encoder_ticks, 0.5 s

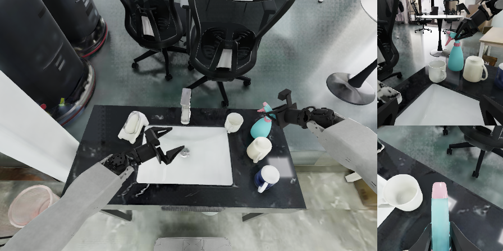R joints -15 -55 33 94 -45 -30 14, 628 -303 175, 62 43 -66, 56 -83 -1, 20. L joints -4 44 -30 -104 34 -10 27, 483 94 207, 51 -86 -5, -86 -51 0, 88. Torso joints -101. Base. Head 0 58. Camera 158 59 814, 53 -2 -85, 0 -100 2
1880,1423,2418,3117,1532,1702,2210,20,2006,2549,1711,866,2439,1934,2360,88,-101,0,0,2048,2048,2712

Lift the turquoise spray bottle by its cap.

1867,1395,2369,3223,1474,1601,2165,0,2006,2549,1711,866,2439,1934,2360,90,-101,0,0,2048,2048,2712
